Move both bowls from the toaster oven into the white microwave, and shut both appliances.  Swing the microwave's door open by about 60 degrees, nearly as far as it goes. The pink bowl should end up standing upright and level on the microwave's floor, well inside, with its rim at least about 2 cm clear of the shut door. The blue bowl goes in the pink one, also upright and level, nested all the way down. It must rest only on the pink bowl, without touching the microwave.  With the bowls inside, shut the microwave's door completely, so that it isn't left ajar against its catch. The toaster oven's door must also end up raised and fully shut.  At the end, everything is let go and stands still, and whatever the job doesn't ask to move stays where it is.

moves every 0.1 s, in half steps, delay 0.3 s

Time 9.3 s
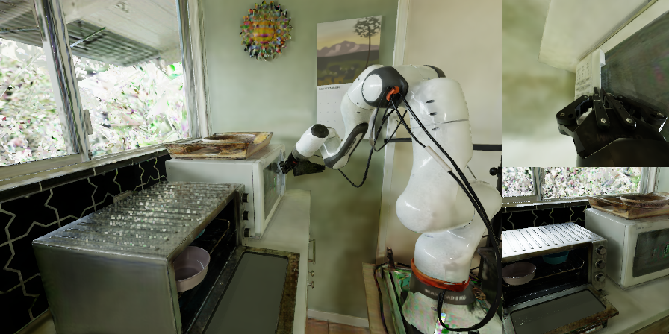C512 R542572544470564571407498463011e605482418

R602502459502532493490
R601502461502530493490
R614502448502532493490
R618502441502532493490
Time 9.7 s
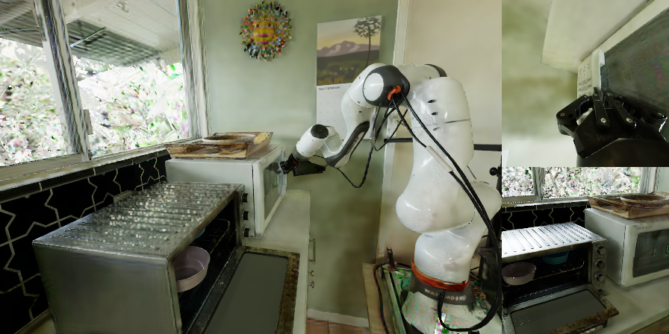C512 R544572544474564572405497468011e605481417

R620502437502534493490
R597502448502528493490
R597502442502528493490
R599500435502530493490
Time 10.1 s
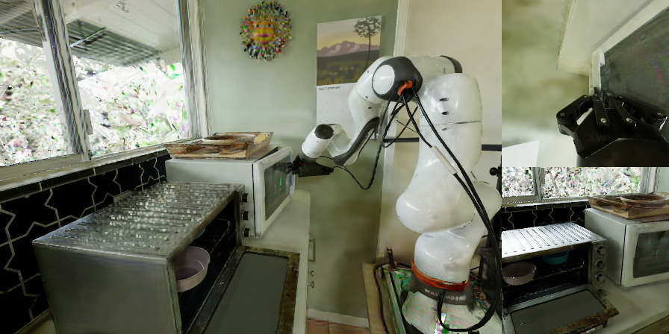C512 R555572538483564575402497481011e608477409

R607500427500532492490
R592500436499526493490
R592500431499528493490
R593500424500530494490
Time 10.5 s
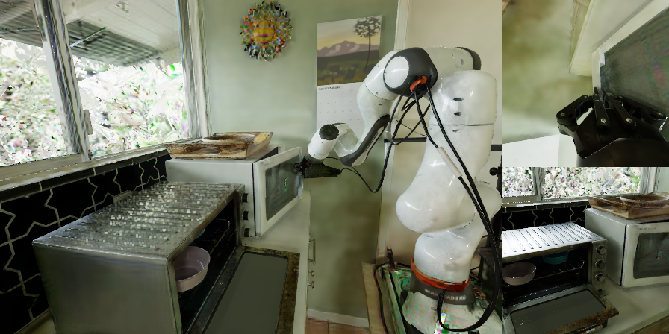C512 R564572532492564576400497492011e610475401

R598500414500532494490
R583500428500526494490
R582500421500528494490
R582500415499530493490
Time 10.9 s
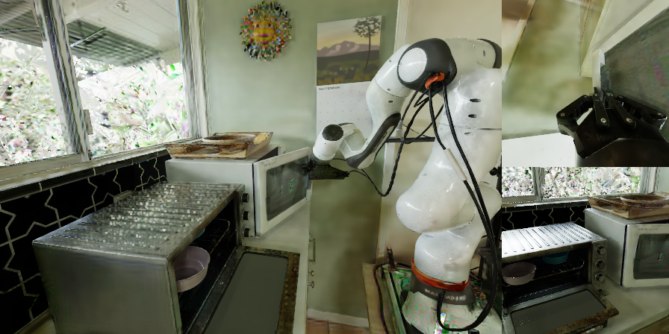C512 R573572524502564577400497504011e613473391

R588500404499532493490
R573500418499526493490
R574500412499526493490
R572500405499528493490
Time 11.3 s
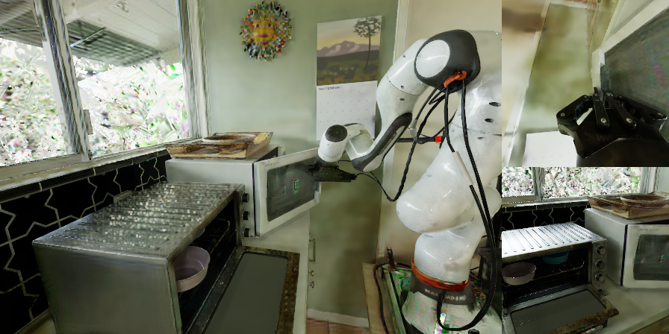C512 R581572516511564576401497517011e616473381

R575500397499530493490
R564500411497524494490
R561500405497524494490
R560500401497526494490
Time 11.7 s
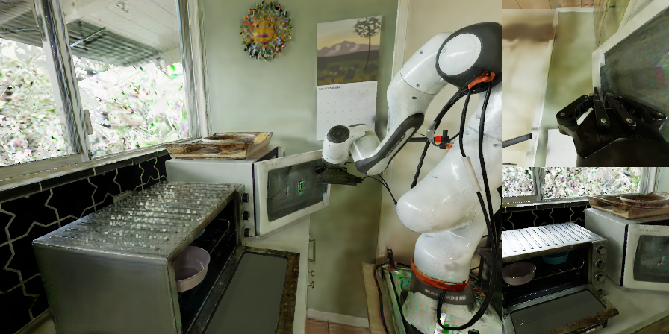C512 R588572507520564574404497529010e620473371

R561500391497528494490
R552500407497522494490
R548500406497522494490
R542500409497520494490
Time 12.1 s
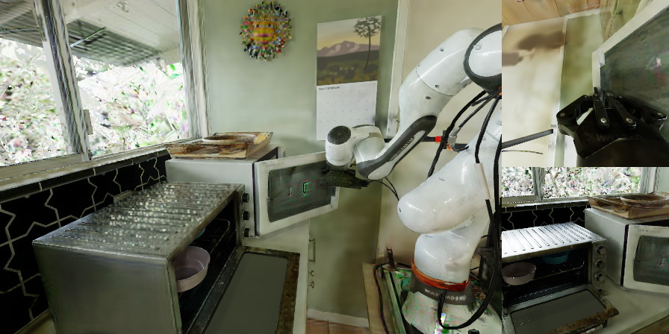C512 R594572496530564571409497541010e623476360

R541500410497520494490
R537500417497516494490
R532500427497514494490e559544443
R528500437497510494490e557540456
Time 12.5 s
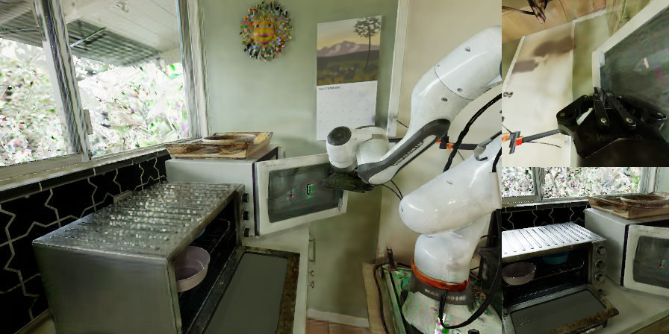C512 R599572486538564567414497551010e628480350

R525500445497508494490
R523500452497508494490
R522500457496506496490
R522500459497506497490
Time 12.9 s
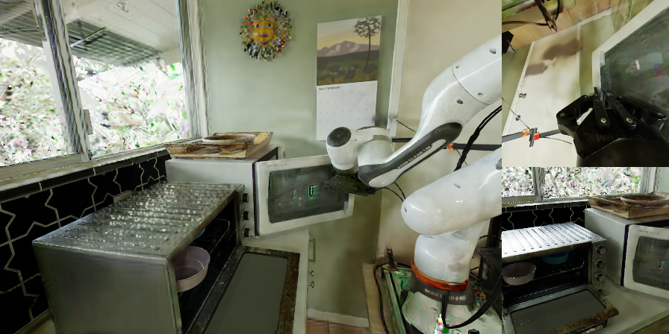C512 R601572478543564564418498557011e633484344

R522500459497506497490
R520500461499506496490e541526479
R520500466497506494490e538524482
R517500472497504494490
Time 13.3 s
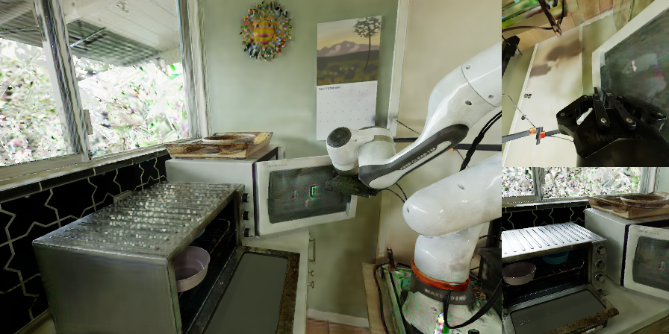C512 R602572474545564562420498560011e636486342

R517500478
R517500480
R517500480
R517500480
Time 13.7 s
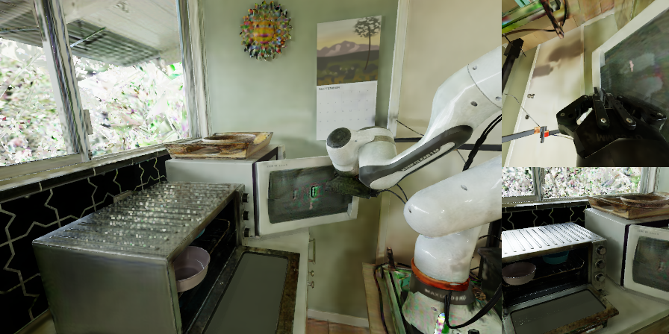C512 R602572472546564562421498561011e638487341

R516500482
R516500488
R514500492
R514500497
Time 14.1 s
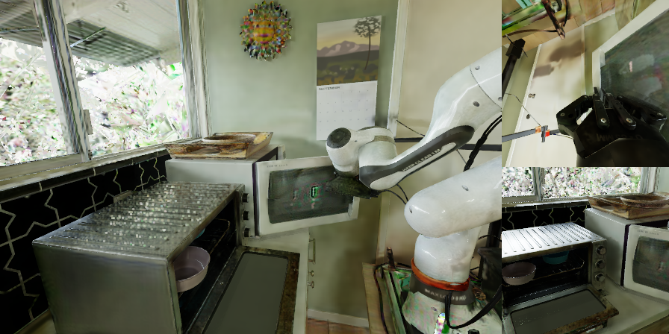C512 R603572471547564561421498562011e639488341

R513500499
R513500502
R513500502
R513500502
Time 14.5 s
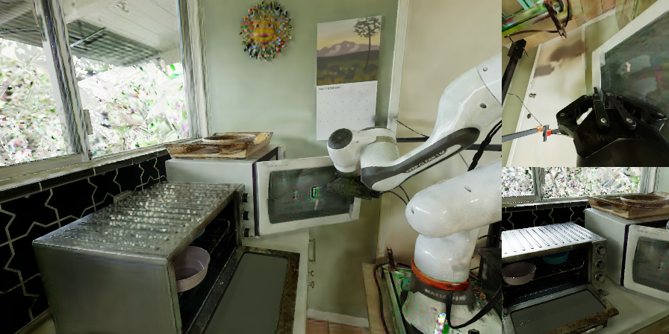C512 R603572470547564562421498562011e641489340

R513500502
R513500502
R513500502
R513500502
R513500502
R514500500496500499514
R516500496
R518500493496502499513
R510504493499500501506
R500512494
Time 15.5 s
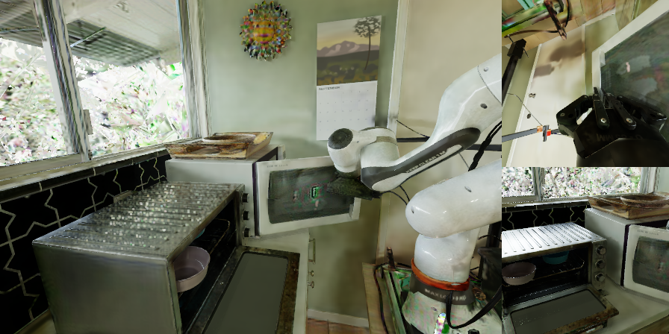C512 R604571469547563561421499562015e642490339

R497514497e506498506
R497514497e503496509
R497514500
R497514500
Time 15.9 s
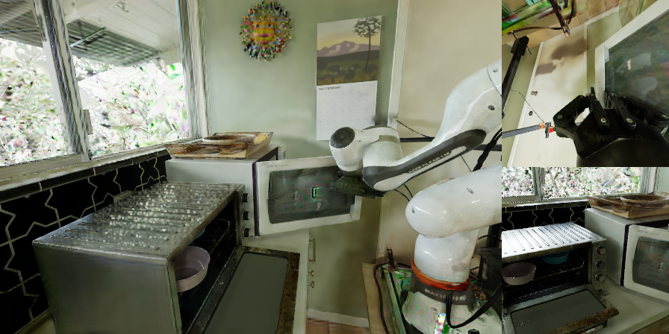C512 R606570469548562561422500562024e643492337

R497514500
R497514500
R497514500
R497514500
